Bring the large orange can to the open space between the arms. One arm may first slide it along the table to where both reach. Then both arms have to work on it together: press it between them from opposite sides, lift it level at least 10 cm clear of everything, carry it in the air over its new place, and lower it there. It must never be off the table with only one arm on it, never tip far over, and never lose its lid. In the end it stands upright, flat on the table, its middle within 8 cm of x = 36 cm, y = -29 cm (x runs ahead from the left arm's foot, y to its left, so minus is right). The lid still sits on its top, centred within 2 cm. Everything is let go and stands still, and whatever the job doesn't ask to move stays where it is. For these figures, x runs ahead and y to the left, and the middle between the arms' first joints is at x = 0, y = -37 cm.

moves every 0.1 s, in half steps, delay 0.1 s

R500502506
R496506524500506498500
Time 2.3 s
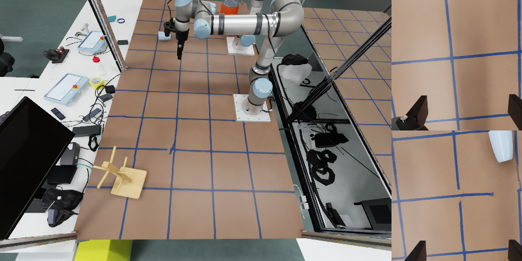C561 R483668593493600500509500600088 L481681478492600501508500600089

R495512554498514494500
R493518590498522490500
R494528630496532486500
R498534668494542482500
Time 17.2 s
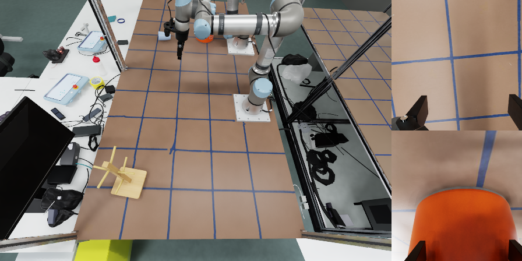C561 R532739668498566425600500497088 L481681478492600501508500600089

R494498494
R494498494502498500500
R494498494
R494498494
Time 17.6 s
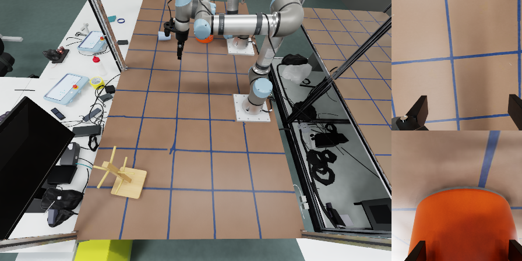C561 R531739667498566425600500498088 L481681478492600501508500600089

R494498494
R494498494500498500500
R494498494
R494498494
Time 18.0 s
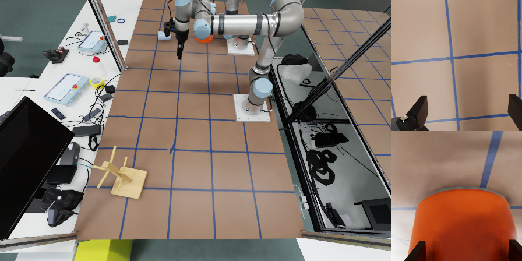C561 R530739666499567425600500499088 L481681478492600501508500600089

R494498494500498500500
R496498496
hold
hold
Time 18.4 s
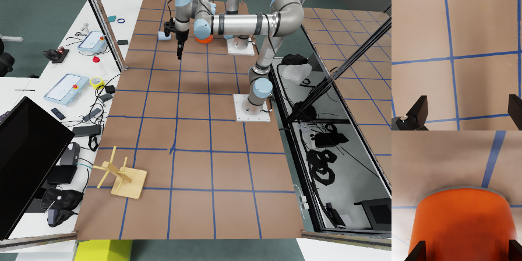C561 R530739665500567425600500499088 L481681478492600501508500600089

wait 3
L496504508500502500500
L486512528504508504500
L473526562506518508500
L458542607512528512500
L448560655516540516500
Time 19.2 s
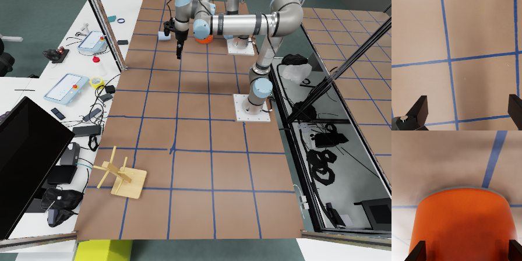C561 R530739665500567425600500500088 L479683483490599503512498599089

L445578703520552520500
L452592747524564524500
L467574702520552520500
L481582730522558522500
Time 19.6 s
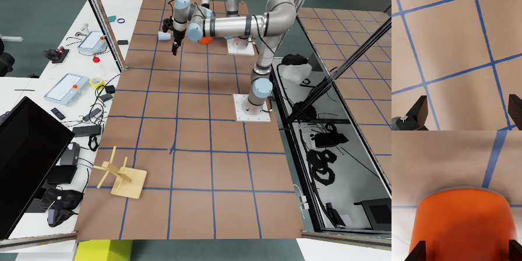C561 R530739665500567425600500500088 L473691503484598513531493595089

L500590760526566526500
L505574712522554520500
L528584748524562524500
L556590773528570526500
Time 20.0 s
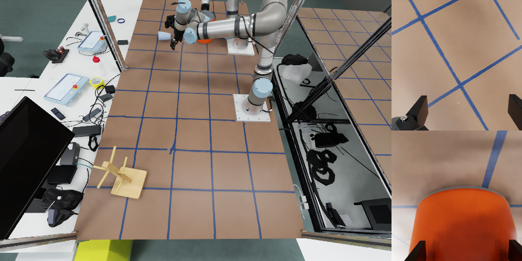C561 R529739665500567425600500500088 L471700531480594527554488584089

L553574721522558522500
L584582749526566526500
L569560681520548518500
L601570709524558522500
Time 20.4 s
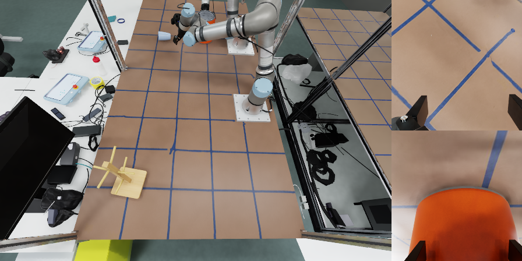C561 R529739665500567425600500500088 L477710560480589541574487565089

L633576728528566524500
L615564686522554520500
L643568698526560522500
L665570696528562524500
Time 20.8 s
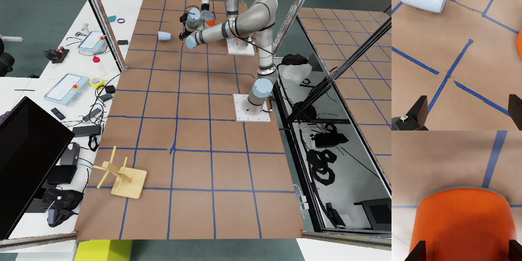C561 R529739665500567425600500500088 L490718585484582555589488544089

L636556652522548518500
L654556650524550520500
L658554636522550518500
L662552626522548518500
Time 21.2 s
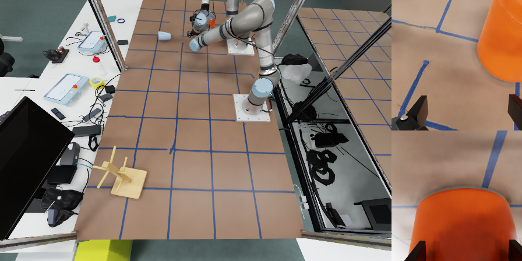C561 R529739665500567425600500500088 L507725605490575566597493522089

L650546608520544516500
L619536578516534512500
L581524551510522508500
L548514527506512504500
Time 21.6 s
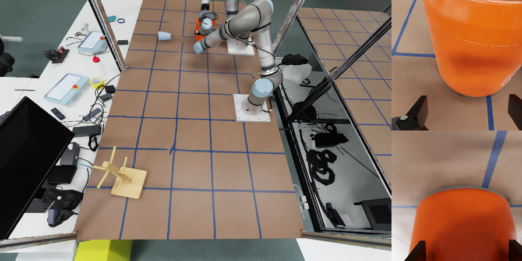C561 R530739665500567425600500500088 L525730619498568573600498504089

L524508514504506502500
L512504506
L506504504
L504504502
